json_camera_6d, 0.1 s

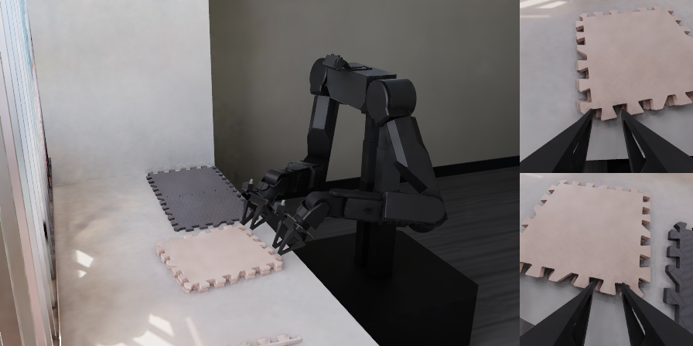R -35 162 1766, -54 82 -19, -64 -25 72, 41. L 55 217 1611, -67 75 3, -32 -32 89, 42. Base. Camera 801, 0 -94 -34
{"right": {"position": [-0.035, 0.162, 1.766], "rotation": [-0.546, -0.508, -0.666, -0.644, -0.254, 0.722], "gripper": 0.041}, "left": {"position": [0.055, 0.217, 1.611], "rotation": [-0.674, -0.585, -0.451, -0.320, -0.319, 0.892], "gripper": 0.042}, "base": [0.000, 0.000, 0.000]}

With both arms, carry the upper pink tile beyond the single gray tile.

{"right": {"position": [-0.031, 0.172, 1.774], "rotation": [-0.556, -0.488, -0.673, -0.666, -0.224, 0.712], "gripper": 0.042}, "left": {"position": [0.056, 0.218, 1.614], "rotation": [-0.674, -0.585, -0.451, -0.320, -0.319, 0.892], "gripper": 0.042}, "base": [0.000, 0.000, 0.000]}
